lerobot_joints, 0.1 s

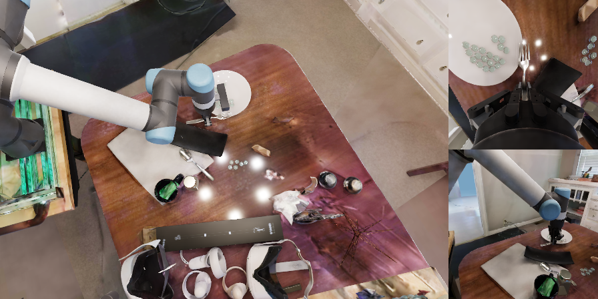R joints -201 -49 89 -129 -90 -15, 682 -113 73, -1 0 -100, -9 -100 0, 12. Camera 637 -489 948, 8 26 -96, 96 -29 0
{"j1.pos": -200.6, "j2.pos": -49.5, "j3.pos": 88.6, "j4.pos": -128.9, "j5.pos": -89.9, "j6.pos": -15.3, "grip.pos": 14}

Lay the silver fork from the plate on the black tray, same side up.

{"j1.pos": -204.4, "j2.pos": -54.1, "j3.pos": 97.7, "j4.pos": -133.3, "j5.pos": -89.9, "j6.pos": 3.3, "grip.pos": 0}
